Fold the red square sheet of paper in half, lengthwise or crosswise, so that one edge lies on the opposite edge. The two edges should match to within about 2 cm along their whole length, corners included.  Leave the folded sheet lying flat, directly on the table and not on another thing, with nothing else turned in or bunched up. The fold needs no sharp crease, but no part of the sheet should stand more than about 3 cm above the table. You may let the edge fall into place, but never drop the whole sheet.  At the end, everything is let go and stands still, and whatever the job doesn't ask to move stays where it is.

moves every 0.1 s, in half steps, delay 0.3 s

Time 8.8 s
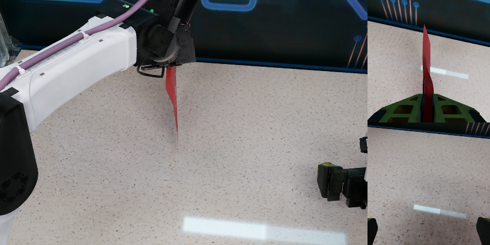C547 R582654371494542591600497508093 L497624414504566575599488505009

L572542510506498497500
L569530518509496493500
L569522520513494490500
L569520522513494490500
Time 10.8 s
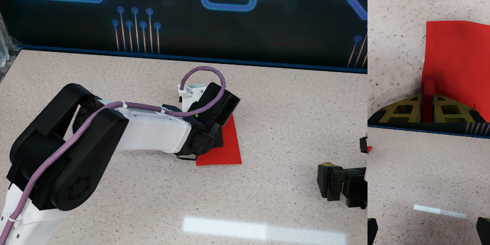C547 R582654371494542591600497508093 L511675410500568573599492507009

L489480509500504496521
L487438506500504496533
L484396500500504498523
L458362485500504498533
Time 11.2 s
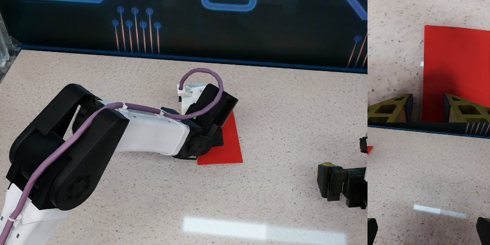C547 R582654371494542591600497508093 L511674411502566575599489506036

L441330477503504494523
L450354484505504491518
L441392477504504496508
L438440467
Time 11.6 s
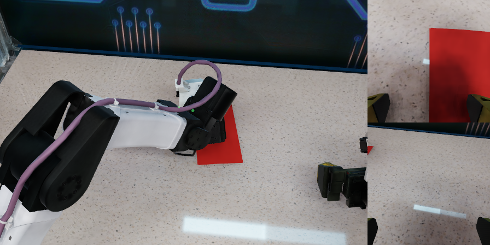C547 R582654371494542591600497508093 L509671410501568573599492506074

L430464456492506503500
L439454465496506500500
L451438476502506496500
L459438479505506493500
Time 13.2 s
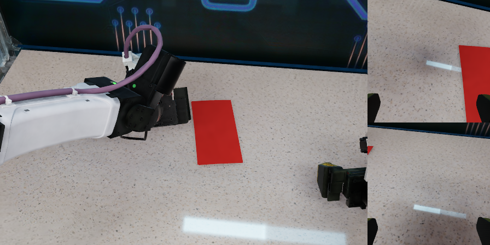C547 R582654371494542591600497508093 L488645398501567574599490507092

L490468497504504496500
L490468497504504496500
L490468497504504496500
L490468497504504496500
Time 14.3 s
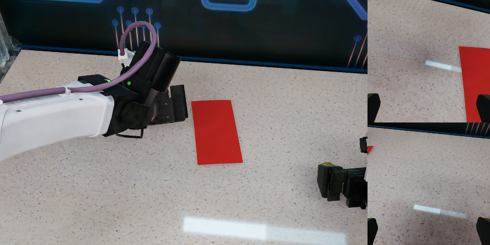C547 R582654371494542591600497508093 L487644398502567574599489507092

L496480498504504498500
L498478498504504496500
L496478498504504496500
L496478498504504496500
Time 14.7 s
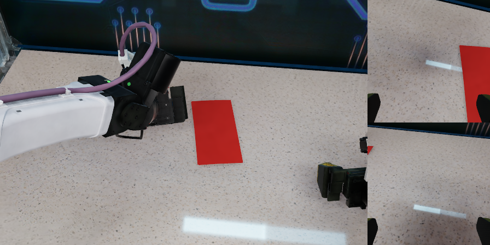C547 R582654371494542591600497508093 L487644398502567574599489507092

L496478498504504496500
L496478500504504496500
L496478500504504496500
L496478500
L496478500
L496478500
L496480500
L498488500
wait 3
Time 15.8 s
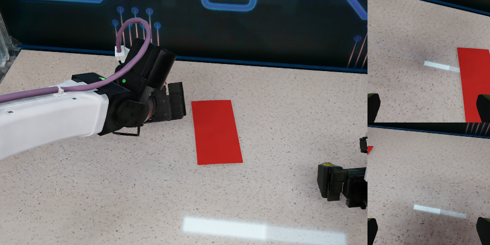C547 R582654371494542591600497508093 L487641398504566575599488505092

hold
hold
hold
hold
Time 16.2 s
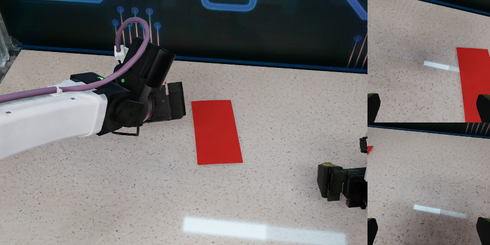C547 R582654371494542591600497508093 L487641398505566575599488505092

done
